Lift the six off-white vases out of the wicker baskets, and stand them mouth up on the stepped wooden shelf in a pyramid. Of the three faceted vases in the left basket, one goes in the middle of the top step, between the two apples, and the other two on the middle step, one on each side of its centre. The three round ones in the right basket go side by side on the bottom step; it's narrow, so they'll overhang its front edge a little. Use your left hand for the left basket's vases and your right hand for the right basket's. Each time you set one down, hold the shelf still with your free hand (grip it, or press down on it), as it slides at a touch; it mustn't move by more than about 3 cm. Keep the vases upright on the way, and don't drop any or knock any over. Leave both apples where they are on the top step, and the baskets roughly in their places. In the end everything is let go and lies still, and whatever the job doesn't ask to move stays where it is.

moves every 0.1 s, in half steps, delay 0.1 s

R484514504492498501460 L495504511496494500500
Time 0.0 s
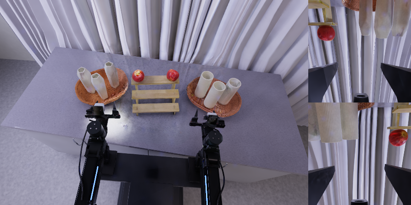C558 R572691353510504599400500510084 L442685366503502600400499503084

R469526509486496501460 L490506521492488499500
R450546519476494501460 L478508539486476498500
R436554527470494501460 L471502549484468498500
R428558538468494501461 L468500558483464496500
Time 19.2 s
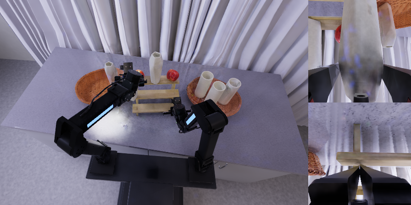C558 R539733384493556582400501490000 L476672396494550586400499493070

R514556458475498491500 L626476493506508497490
R514556458473498491500 L623478505506510497490
R514556458473498491500 L620478513506510497490
R514556458473498491500 L606488531504506498490
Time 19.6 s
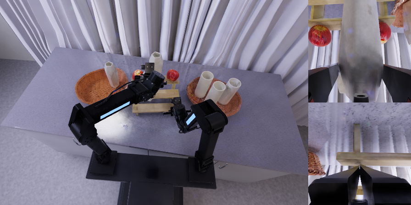C558 R539733384492556582400501490000 L502671395503550587400499504070

R514556458473498491500 L593498542504502500490
R514556458473498491500 L563506544
R514556458473498491500 L544504538
R514556458473498491500 L519494524506496497490
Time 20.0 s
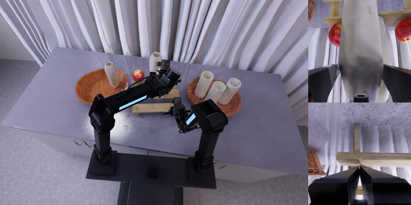C558 R539733384493556582400501490000 L519673402506550586400499508070

R514556458473498491500 L503488512506496497490
R514556458475498491500 L497486506506496497490
R514556458475498491500 L497486506506496497490
R514556458475498491500 L497486506506496497490
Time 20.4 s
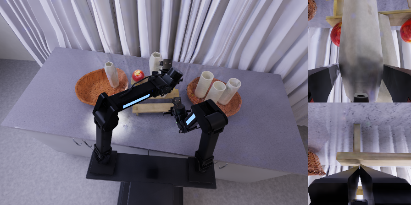C558 R539733384492556582400501490000 L521674404506550586400499508070

R514556458473498491500 L496486504504496500490
R514556458473498491500 L496486504504496500490
R514556458473498491500 L496488504504496500490
R514556458473498491500 L494490505504496500490
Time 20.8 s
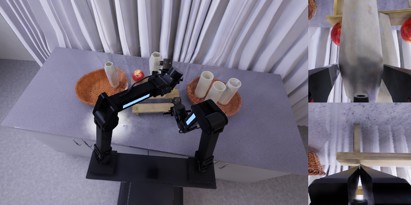C558 R539733384492556582400501490000 L521673404506550586400499508070

R514556458473498491500 L496490504504496500490
R514556458473498491500 L496490504504496500490
R514556458473498491500 L494490505504496500490
R514556458473498491500 L494488505506496497490
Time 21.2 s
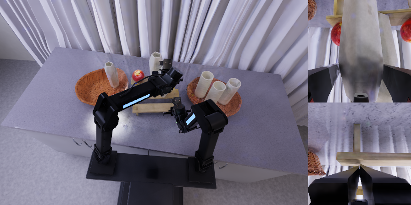C558 R539733384493556582400501490000 L521674404506550586400499508070

R514556458475498491500 L496488504506496497490
R514556458475498491500 L496488504506496499490
R514556458475498491500 L494488505504496500490
R514556458473498491500 L494488505504496500490
R514556458473498491500 L494488505504496500490
